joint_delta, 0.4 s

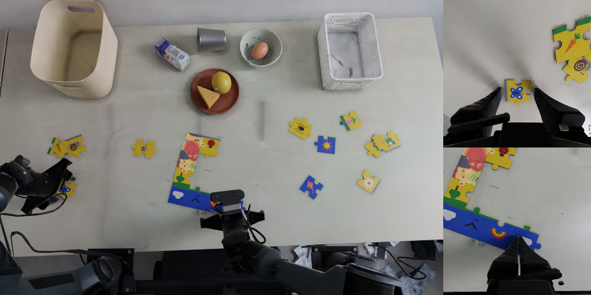R joints 76 107 -46 -40 32 103, 156 -20 16, 39 6 -92, 10 -99 -2, 0. L joints 35 104 -45 2 37 -21, 219 457 14, 0 0 -100, 82 -58 0, 67. Camera 156 7 834, 21 -1 -98, -1 -100 0

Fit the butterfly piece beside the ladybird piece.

R498507498511505491500 L500508502498498501490
